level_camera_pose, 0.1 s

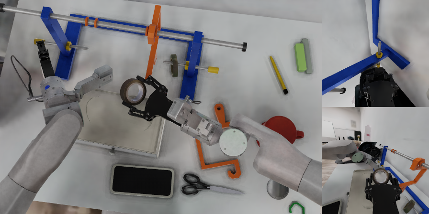R -59 935 283, -86 9 49, 48 -16 86, 61. L -311 1014 417, -36 47 81, -3 86 -51, 39. Camera 1100, 0 97 26, 100 0 0
R485734321414509549548484586061 L422754354464547581497586449039

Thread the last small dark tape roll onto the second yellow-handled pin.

R486734322414507550548484586020
